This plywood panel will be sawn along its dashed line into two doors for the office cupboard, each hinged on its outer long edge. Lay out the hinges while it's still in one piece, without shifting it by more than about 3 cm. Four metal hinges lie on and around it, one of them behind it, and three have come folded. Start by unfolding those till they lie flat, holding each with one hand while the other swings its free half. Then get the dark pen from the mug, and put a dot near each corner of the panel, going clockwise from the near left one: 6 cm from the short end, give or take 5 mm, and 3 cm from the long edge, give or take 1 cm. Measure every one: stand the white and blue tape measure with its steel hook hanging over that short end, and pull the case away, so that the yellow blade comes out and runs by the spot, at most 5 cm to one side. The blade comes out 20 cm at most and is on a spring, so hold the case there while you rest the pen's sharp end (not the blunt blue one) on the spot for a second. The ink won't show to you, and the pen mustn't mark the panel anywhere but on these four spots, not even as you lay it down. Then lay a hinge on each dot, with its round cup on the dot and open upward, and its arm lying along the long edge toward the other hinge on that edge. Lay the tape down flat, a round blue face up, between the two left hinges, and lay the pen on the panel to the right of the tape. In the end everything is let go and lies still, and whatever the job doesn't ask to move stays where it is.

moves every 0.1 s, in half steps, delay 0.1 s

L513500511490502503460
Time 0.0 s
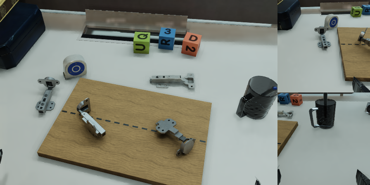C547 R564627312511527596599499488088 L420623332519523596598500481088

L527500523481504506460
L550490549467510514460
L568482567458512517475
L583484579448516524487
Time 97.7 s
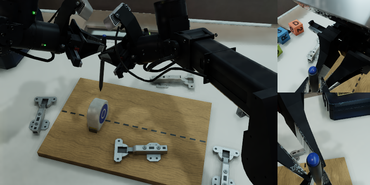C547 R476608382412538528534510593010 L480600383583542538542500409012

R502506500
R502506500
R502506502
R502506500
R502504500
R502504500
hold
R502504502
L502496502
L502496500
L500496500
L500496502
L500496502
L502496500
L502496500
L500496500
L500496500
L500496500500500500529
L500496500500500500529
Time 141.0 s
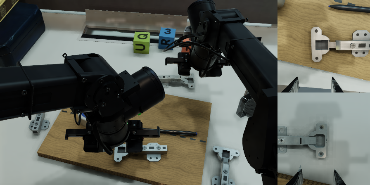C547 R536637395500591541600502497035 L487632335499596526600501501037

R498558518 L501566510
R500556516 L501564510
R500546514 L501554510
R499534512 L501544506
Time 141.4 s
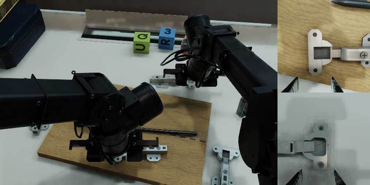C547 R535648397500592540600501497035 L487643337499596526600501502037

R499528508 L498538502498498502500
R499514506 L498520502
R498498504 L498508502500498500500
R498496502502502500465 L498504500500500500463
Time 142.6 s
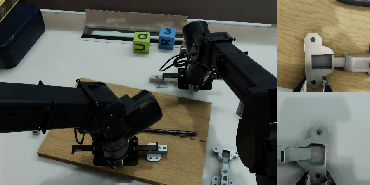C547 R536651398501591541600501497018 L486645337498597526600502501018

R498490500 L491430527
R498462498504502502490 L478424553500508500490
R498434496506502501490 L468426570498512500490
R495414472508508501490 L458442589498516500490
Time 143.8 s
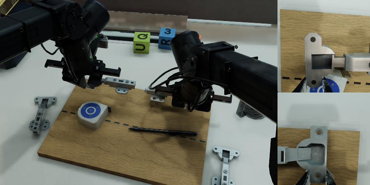C547 R530642371507592538598502479018 L467633382502596526598503481018

R503522508506504499490 L491562549502510496490
R503510512508504499490 L505542526504508496490
R503506508 L513532513503506494490
R503502508 L513520505501502494490
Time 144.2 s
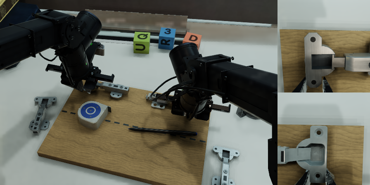C547 R531647371508592539597502477018 L463645389503596526597503477018

R503500506 L510512503
R503500506 L508506503
R505500506 L508504501
R505500506 L508504501
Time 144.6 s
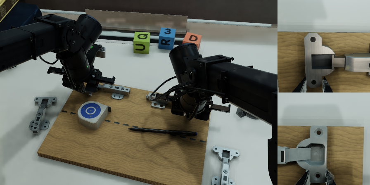C547 R531647371508592539597502477018 L464646390504596527597503477018

R502500504 L508504501
L508504501
L506504499
L506504499
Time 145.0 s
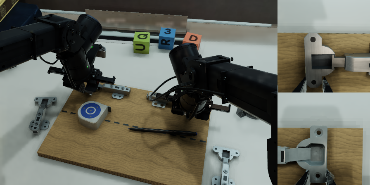C547 R531647371508591540597502476018 L464646390505596527597502476018

L504502498
L504502498
L504502498
L502502498
L502502498
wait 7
R500500500500500500519 L502502498498502500519
R500500500500500500519 L502502498498502500519
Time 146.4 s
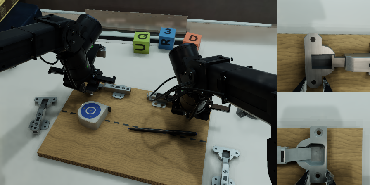C547 R531647371509591540597501476020 L465647390506596527597501476020

R500500500498500500516 L500500498500500502516
L490496503
R500496496500498500500 L488490503
R500488496 L490484503
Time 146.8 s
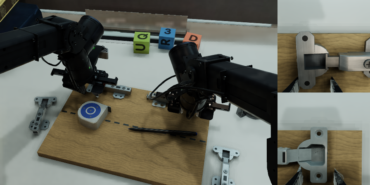C547 R531646372509591541597501476036 L466647389507596526597499475035

R499468494 L490464501
R499450492502500502500 L492446501506498501500
R502442478496500502500 L483432496504496500500
R506444463490498503500 L473424489500494500500
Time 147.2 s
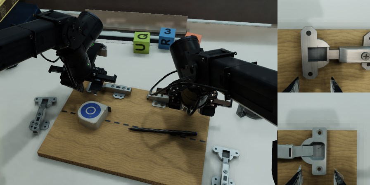C547 R531639371509591541597502475036 L465642388506597525597500475035

R520462429471498507500 L444440470488488501500
R532480404455498511500 L418460455478480504500
R543500381439498515500 L395480441468474506500
R547508366431496516500 L386488432464472506500
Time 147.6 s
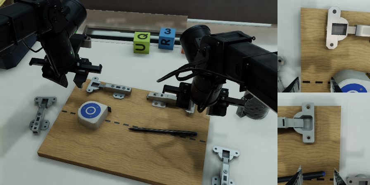C547 R536634356503598520597502475036 L451634381502599513599500485035

R545506364432496518500 L399496439466474504500
R542500369436496517500 L416500449470478505500
R531496398451496515500 L450500467482488504500
R519496421463496512500 L476496481490494501500
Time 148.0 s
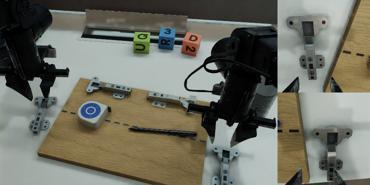C547 R545635336495598483597501474036 L435636371498600493600502500035

R505496455479496508500 L493492493
R497496476489498505500 L496490496
R494496487494498505500 L496492500
R497496488494500503500 L496492500
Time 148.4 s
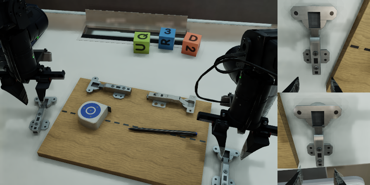C547 R547635332493597476597501475036 L434636370498600491600502500035

R495496489494500503500 L496492500
R495496489 L496490502
R497498492 L498492502
R498500496 L498496500
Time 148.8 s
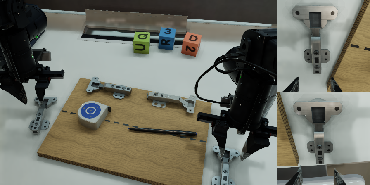C547 R546634331492596475597501475036 L434635370498600491600502500035

hold
hold
hold
hold
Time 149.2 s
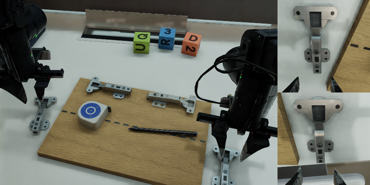C547 R546634330492596474597501475036 L434635370499600492600501500035

R500518496 L500518500
R499534494 L500534500
R497552494 L502552500
R496560496 L502560502
R496558496 L502556504
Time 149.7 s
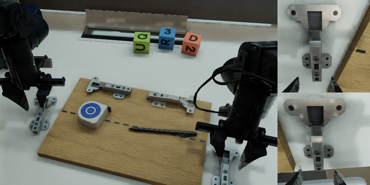C547 R546642328492596473597501475036 L434643369498600491600502500035

R496550500 L503548506
R498538502 L502540504
R498530502500500500500 L500536502
R498514502502498500500 L500520502
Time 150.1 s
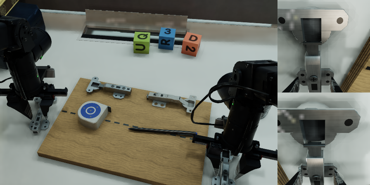C547 R546650328492596473597501476036 L434650369499600492600501500035

R498504502 L500506502
R500500502502500500464 L500502502500500500464
R500500502502500500464 L500502502500500500464
R500500502502500500478 L500502502500500500479
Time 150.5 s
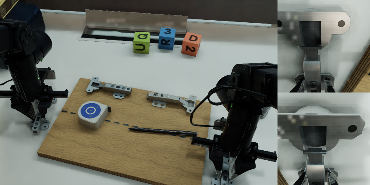C547 R545650328492596473597501476016 L434650369499600492600501500016

R500500502502500500485 L502502502500500500485
R500500502502500500485 L500502502500500500485
R500500502502500500485 L500502502500500500485
R500484504 L500488502
R500468504504500502490 L500472502
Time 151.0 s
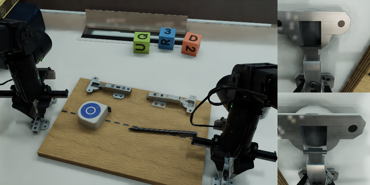C547 R545650328492596474597502476016 L434650370499600492600501500016

R490448503506512499490 L504446498502496500490
R482436500506522497490 L505428491504494500490
R466440500506538495490 L516428482504482500490
R456448499504548496490 L527438475502472500490
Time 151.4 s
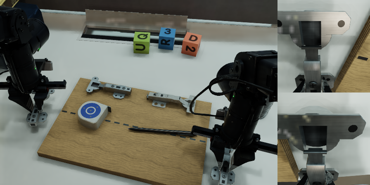C547 R543642329491597479595502469016 L435641369499600494600501504016

R442450502504566498490 L550446458500448498490
R432446506506580497490 L565442449502430498490
R426452506506588499490 L574448441502418496490
R426462506504590502490 L576460439500414496490
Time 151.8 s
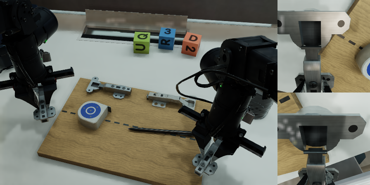C547 R530631330487599489572501430016 L446630361501600496592500540016

R427490510500590504490 L574492439498412496490
R425508514501590506490 L574514441497412494490
R423524513497588510490 L574540445495412494490
R425532514498588514490 L575552451495412494490
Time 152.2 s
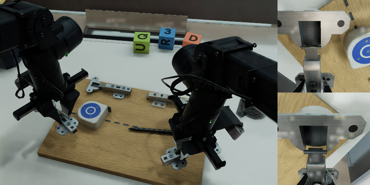C547 R518631331482598496533502406016 L458631350504600496565501576016

R431536516498582516490 L562558461498428496490
R435536515496576517490 L549554470500442496490
R453534513497554512490 L529542487500464496490
R469534511499534508490 L514534498502482498490
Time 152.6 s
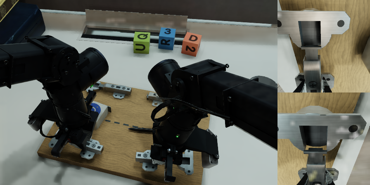C547 R505639332474597505483501401016 L469642342507600496528502596016

R485534510498518504490 L504528502500494498490
R493532509500508502490 L500524500
R496522504 L500514500
R498514504 L500508498
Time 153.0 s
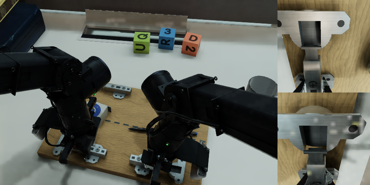C547 R503644333474596506476500403016 L469646343508600496525502597016

R498506504 L500504498
R498504504 L500506498
L500506498
L500504498
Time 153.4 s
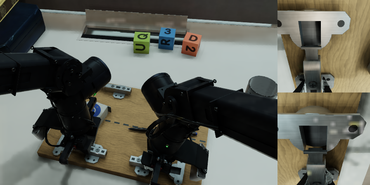C547 R503646333473596507476500403016 L469646343508600496525502597016

L500504498
L500504498
L500504498
L500504498
L500504500
R498498502500500500525 L500504500500500502525
R498498500500500500525 L500504498500500502525
R500500500500500500520 L500504498500500500520
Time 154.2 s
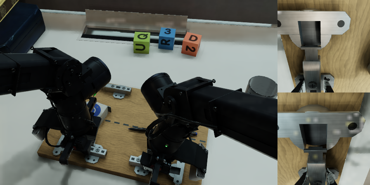C547 R503645334473596507476500403037 L469647343508600496525502597036

hold
R502494498 L500492500
R502488498502500500500 L500486502
R504470498 L498468502502500500500
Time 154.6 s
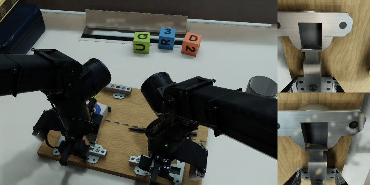C547 R503645334473596507476500403040 L469647342507600496525502597039

R506452499502500502500 L498450500504500498500
R510438497506496499500 L494434499508504497500
R513432492510490499500 L492426499510510497500
R515434492517478494510 L486428500516522496511
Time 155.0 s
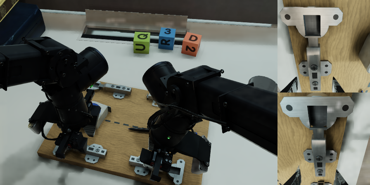C547 R504635333472595510477503403040 L469636343510600500526498596039

R517442492523470489510 L482434500524532497511
R523438491536456482506 L476428503538548498506
R523430489546444479500 L472420505548560497500
R525426491551438474500 L475412507556566500500
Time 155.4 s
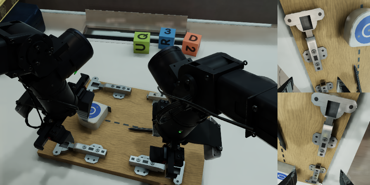C547 R507622332474594523502524403050 L465623343516597516550478584050

R525428493553440470500 L475414509559566504500
R526428495553442468500 L473416511560564511500
R524426495553444466500 L475414511562560515500
R524428497550448464500 L479426510554550516500
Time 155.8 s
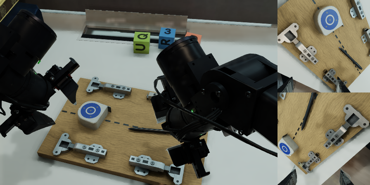C547 R511609329477587543541549423050 L460607343524588541577456547050

R524430497548454462500 L483440512546542515500
R518454502535466470500 L491468511530528513500
R511476505523476475500 L495484511517516508500
R505492506512488485500 L499494508509506505500
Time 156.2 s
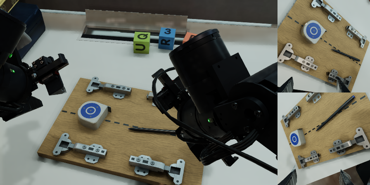C547 R514600328480580556566554447050 L458600344528581552587455522050

R503494506507494491500 L499494506506502501500
R503494506 L501494506
R503496506 L501492506
R503496506 L501492506
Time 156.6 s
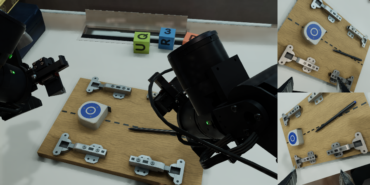C547 R514600328480580557569552450050 L458600344528580553587456521050

R503494506 L500494504
R503496506 L500496502
R500496504
hold
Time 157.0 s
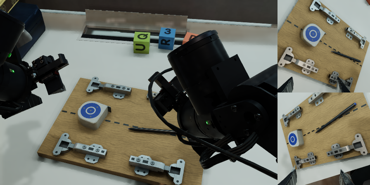C547 R514599329481579558569552451050 L458600345528579554587455520050

hold
hold
hold
hold
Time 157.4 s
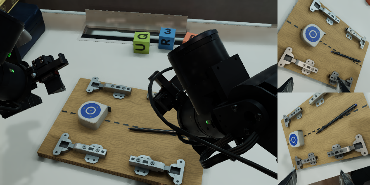C547 R514599329481579558569553451050 L458600345528579554587455520050

hold
hold
hold
hold
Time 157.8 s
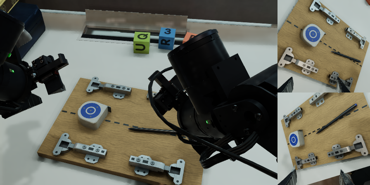C547 R514599329481579558569553451050 L458600345528579554587455520050

hold
hold
hold
hold
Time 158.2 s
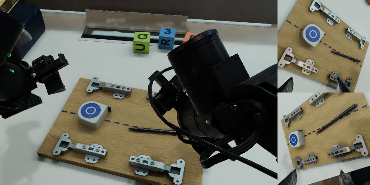C547 R514599329481579558569553451050 L458600345528579554587455520050

done
